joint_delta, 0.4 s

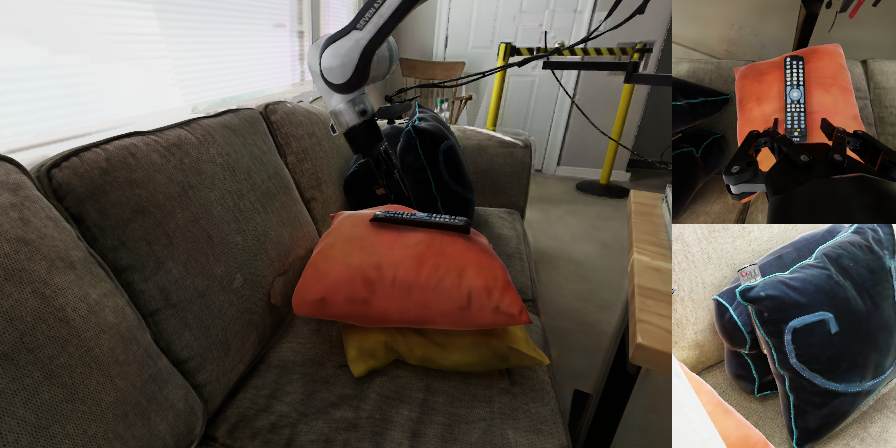R joints 15 52 -12 -86 8 107 -12, 563 43 264, -49 -8 -87, -22 97 3, 76. Camera 202 788 571, 51 -75 -41, -83 -56 0

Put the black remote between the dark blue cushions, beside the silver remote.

R477563521535519540478499
